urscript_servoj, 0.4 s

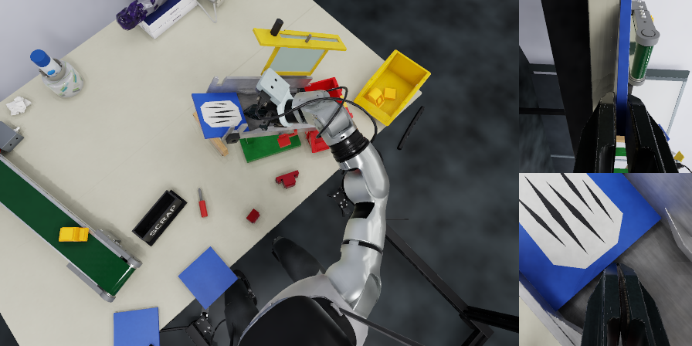R joints -61 -66 19 28 58 56 40, 403 -202 177, 68 54 -50, 49 -84 -24, 0. L joints 23 9 52 14 -73 60 -54, 125 281 3, 100 0 1, -1 0 100, 6. Camera 136 -33 823, 21 -16 -96, -60 -80 0
servoj([-1.0703, -1.1553, 0.3369, 0.4860, 1.0081, 0.9777, 0.6978]) # right
rq_move(255) # right
servoj([0.4060, 0.1628, 0.9159, 0.2511, -1.2819, 1.0406, -0.9436]) # left
rq_move(237) # left

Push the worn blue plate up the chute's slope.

servoj([0.4073, 0.1439, 0.9210, 0.2419, -1.2785, 1.0418, -0.9288]) # left
rq_move(162) # left
